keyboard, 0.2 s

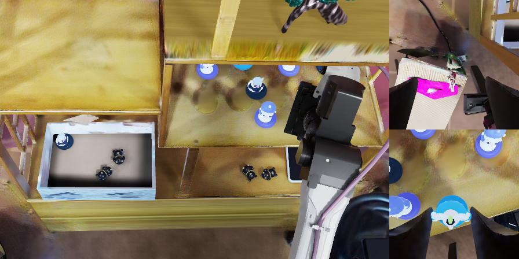R 297 806 428, 20 62 76, 97 0 -25, 49. L -410 858 376, 2 89 45, 100 -3 1, 87. Camera 1166, 8 90 44, 100 -9 0

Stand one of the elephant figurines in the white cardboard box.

R> a18 r2 s23 i1 q4 x20
